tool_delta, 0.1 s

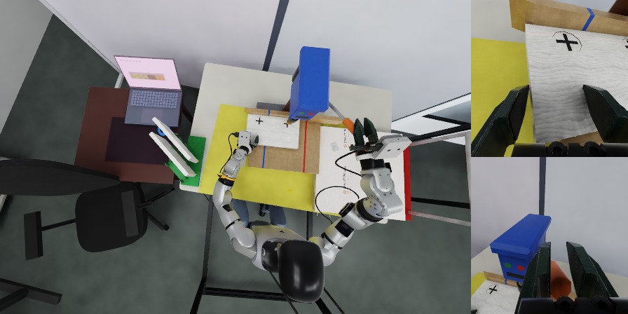R 350 430 155, -8 5 100, 99 -8 9, 17. L 75 771 210, 36 52 78, 93 -24 -27, 60. Camera 884, 0 99 13, 100 0 0

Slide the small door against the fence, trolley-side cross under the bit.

R500500500500500500499 L510500494497504504499
